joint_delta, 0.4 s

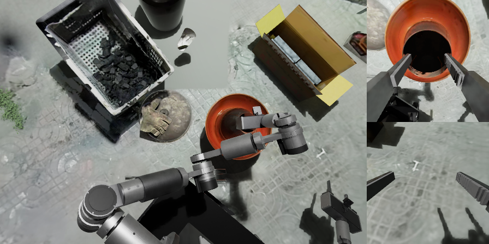R joints 112 -78 -87 -76 16 53 -8, 646 -388 195, 72 1 -69, 0 -100 -1, 92. L joints -137 -122 109 -64 12 117 -75, 590 157 365, 7 7 -99, 70 -71 0, 51. Torso joints 44. Base. Camera 338 304 1238, 9 7 -99, 63 -77 0

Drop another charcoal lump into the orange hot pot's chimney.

L491500500500498510500501 B500500500
